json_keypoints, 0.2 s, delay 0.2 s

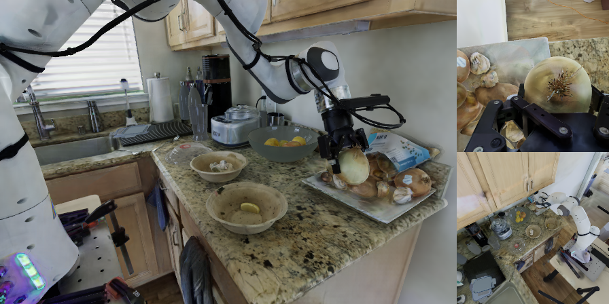R 699 -188 115, -8 -45 -89, -99 17 1, 86. Camera 121 -493 402, 50 78 -36, 83 -55 -4
{"arm": {"points": [709.0, -134.2, 222.3, 751.4, -196.7, 115.1, 647.3, -179.1, 115.6]}}

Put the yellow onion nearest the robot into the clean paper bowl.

{"arm": {"points": [618.4, -23.8, 237.8, 638.4, -85.3, 131.5, 575.3, -67.5, 129.6]}}
